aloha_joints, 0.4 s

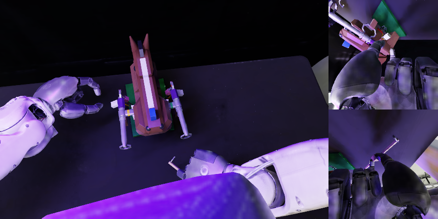R joints 116 -37 -65 126 -115 -14 -33, 302 -86 71, 19 0 -98, -72 -68 -14, 13, tips -45 -81 192, -43 -105 197, -27 -77 97, -7 -80 92, 12 -87 82. L joints 85 -54 -15 86 -69 -11 1, 529 145 145, 7 -63 -77, 99 10 0, 26, tips -47 74 189, -45 113 194, -27 81 96, -7 82 90, 12 88 79. Camera 173 13 798, 42 -6 -91, -13 -99 0
[1.480, -0.936, -0.254, 1.501, -1.203, -0.200, 0.011, 0.28, -0.047, 0.074, 0.189, -0.045, 0.113, 0.194, -0.027, 0.081, 0.096, -0.007, 0.082, 0.090, 0.012, 0.088, 0.079, 2.022, -0.644, -1.126, 2.195, -2.011, -0.242, -0.573, 0.14, -0.045, -0.081, 0.192, -0.043, -0.105, 0.197, -0.027, -0.077, 0.097, -0.007, -0.080, 0.092, 0.012, -0.087, 0.082]

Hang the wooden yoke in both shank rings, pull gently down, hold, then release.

[1.480, -0.936, -0.254, 1.501, -1.203, -0.200, 0.011, 0.30, -0.046, 0.075, 0.188, -0.045, 0.113, 0.194, -0.027, 0.081, 0.096, -0.007, 0.082, 0.090, 0.012, 0.088, 0.079, 2.052, -0.582, -1.122, 2.184, -2.069, -0.219, -0.564, 0.00, -0.045, -0.081, 0.192, -0.043, -0.105, 0.197, -0.027, -0.077, 0.097, -0.007, -0.080, 0.092, 0.012, -0.087, 0.082]
